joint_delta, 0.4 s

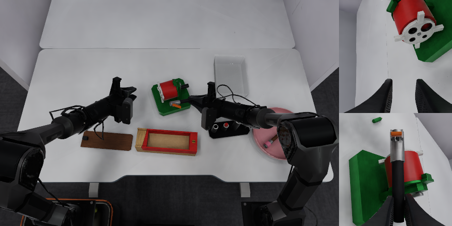R joints 10 116 -48 -64 -52 -34, 389 -84 111, 46 80 -38, 61 2 79, 11. L joints -9 101 -41 48 -33 46, 397 130 147, 68 -55 -48, -52 10 -85, 24. Camera -4 -4 876, 41 0 -91, 0 -100 0

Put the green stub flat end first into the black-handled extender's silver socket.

R500500500500500500489 L498546413446656570501
